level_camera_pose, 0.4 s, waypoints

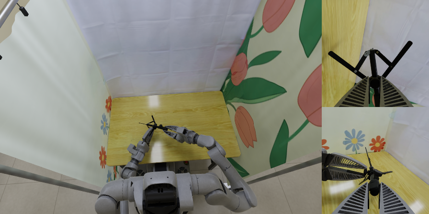R 8 1118 485, -75 46 47, 44 -18 88, 22. L -96 1162 498, 41 6 91, -26 -95 18, 20. Camera 1313, -2 86 51, 100 2 0
R502780371425546547544482588022 L476790374541506591474405518020

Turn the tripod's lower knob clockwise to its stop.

R502780371425546547544482588000 L481788371542506590476405517000
